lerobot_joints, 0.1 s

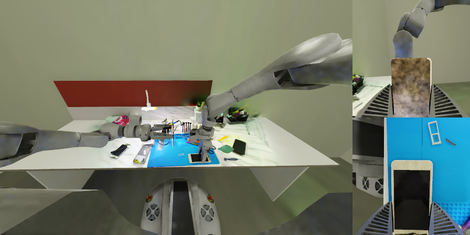R joints 27 -25 -139 -99 62 -39 33, 228 -139 25, 0 1 -100, 100 6 0, 67. L joints 15 65 110 -83 -83 -42 -68, 204 59 256, 0 -100 0, -100 0 -5, 67. Base. Camera -236 25 592, 87 1 -50, 1 -100 0
{"right_j1.pos": 26.6, "right_j2.pos": -24.6, "right_j3.pos": -139.1, "right_j4.pos": -98.8, "right_j5.pos": 61.7, "right_j6.pos": -38.6, "right_j7.pos": 32.8, "right_grip.pos": 56, "left_j1.pos": 14.7, "left_j2.pos": 65.3, "left_j3.pos": 109.6, "left_j4.pos": -83.4, "left_j5.pos": -83.2, "left_j6.pos": -41.7, "left_j7.pos": -67.5, "left_grip.pos": 56, "forward.pos": 0.0, "left.pos": 0.0, "turn_left.pos": 0.0}

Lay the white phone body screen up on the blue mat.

{"right_j1.pos": 26.6, "right_j2.pos": -24.6, "right_j3.pos": -139.1, "right_j4.pos": -98.8, "right_j5.pos": 61.7, "right_j6.pos": -38.6, "right_j7.pos": 32.8, "right_grip.pos": 48, "left_j1.pos": 14.7, "left_j2.pos": 65.3, "left_j3.pos": 109.6, "left_j4.pos": -83.4, "left_j5.pos": -83.2, "left_j6.pos": -41.7, "left_j7.pos": -67.5, "left_grip.pos": 46, "forward.pos": -0.2, "left.pos": 0.1, "turn_left.pos": 0.0}
